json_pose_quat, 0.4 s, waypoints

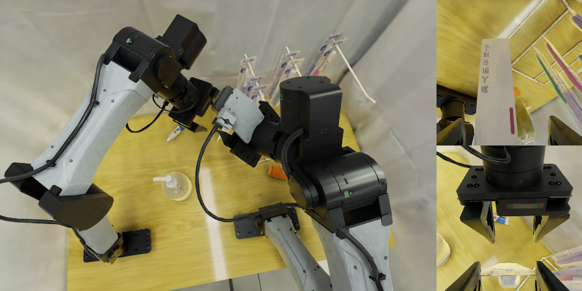R 210 -128 335, 60 52 -60, 75 -62 21, 41. L 273 -94 250, -8 -43 -90, 75 -62 23, 61. Camera 39 -88 723, 32 -4 -95, -14 -99 -1
{"right": {"position": [0.210, -0.128, 0.335], "rotation": [0.100, -0.789, -0.422, -0.435], "gripper": 0.041}, "left": {"position": [0.273, -0.094, 0.250], "rotation": [0.183, 0.891, 0.396, -0.126], "gripper": 0.061}}

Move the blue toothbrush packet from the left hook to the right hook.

{"right": {"position": [0.212, -0.129, 0.337], "rotation": [0.097, -0.786, -0.425, -0.438], "gripper": 0.038}, "left": {"position": [0.269, -0.092, 0.250], "rotation": [0.177, 0.891, 0.397, -0.131], "gripper": 0.062}}
